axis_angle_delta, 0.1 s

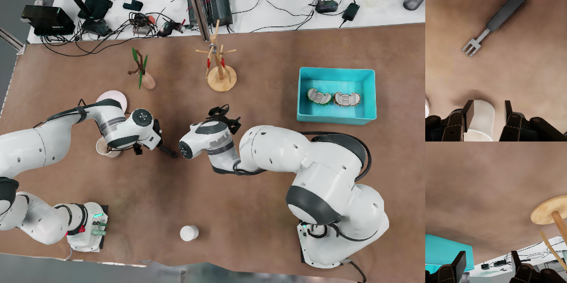R 463 -161 167, 62 -39 -68, 62 78 12, 63. L 334 290 118, -5 44 -89, -96 -27 -8, 44. Camera 31 -244 1247, 27 15 -95, 4 -99 -14

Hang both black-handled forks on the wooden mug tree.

right position: -4.1 -3.7 -1.2; rotation: 0.44 0.41 -0.80 10.7; gripper: 5.8
left position: 0.5 -2.7 -0.8; rotation: 0.34 0.05 -0.94 10.9; gripper: 4.3
